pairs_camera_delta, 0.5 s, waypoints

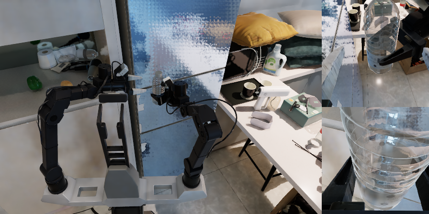R -19 -76 1174, -65 -32 68, 74 -45 50, 62. L -97 -111 1103, 95 -7 31, 28 65 -70, 101. Camera 1118, 0 -74 -68

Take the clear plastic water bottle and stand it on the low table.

R: position x=+81 y=+4 z=+17 rotation rx=+0.0 ry=+11.0 rz=+9.9 grip=-41 | L: position x=-36 y=+4 z=-10 rotation rx=-0.6 ry=-0.7 rz=+0.2 grip=+1
